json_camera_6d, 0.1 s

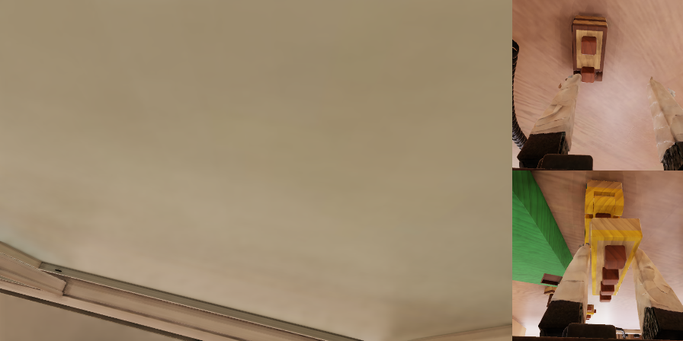R 68 1 989, 33 43 84, -3 -89 46, 31. L 670 38 960, -6 44 90, -52 -78 35, 48. Camera 952, 0 -46 -89
{"right": {"position": [0.068, 0.001, 0.989], "rotation": [-0.945, 0.176, 0.277, -0.030, -0.887, 0.461], "gripper": 0.031}, "left": {"position": [0.670, 0.038, 0.960], "rotation": [-0.849, 0.452, -0.273, -0.525, -0.778, 0.345], "gripper": 0.048}}

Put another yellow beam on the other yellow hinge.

{"right": {"position": [0.068, 0.001, 0.989], "rotation": [-0.945, 0.176, 0.277, -0.030, -0.887, 0.461], "gripper": 0.000}, "left": {"position": [0.693, 0.053, 0.967], "rotation": [-0.871, 0.434, -0.232, -0.492, -0.772, 0.403], "gripper": 0.049}}
